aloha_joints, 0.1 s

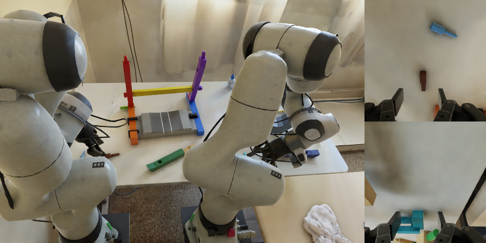R joints -24 28 -33 -136 42 113 2, 247 -429 14, 5 67 -74, -100 7 -1, 60. L joints 12 -8 -10 -167 -59 151 -47, 319 183 70, 9 -37 -93, 97 24 0, 58. Camera -317 -1 922, 66 -13 -74, -12 -99 7
[0.206, -0.142, -0.172, -2.923, -1.024, 2.644, -0.822, 0.66, -0.424, 0.496, -0.569, -2.372, 0.737, 1.968, 0.031, 0.68]

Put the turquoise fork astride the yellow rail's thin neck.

[0.206, -0.142, -0.172, -2.923, -1.024, 2.644, -0.822, 0.66, -0.423, 0.486, -0.572, -2.373, 0.735, 1.959, 0.036, 0.67]
